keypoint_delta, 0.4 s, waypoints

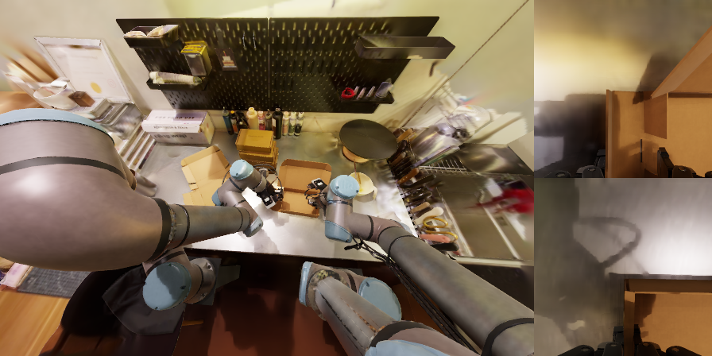R 238 714 246, 3 99 15, -99 1 16, 9. L 36 720 286, 47 88 -3, 87 -47 -14, 45. Camera 748, -2 87 50, 100 2 0

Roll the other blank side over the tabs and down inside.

R500500500491500501509500499 L534475495497502500505498499
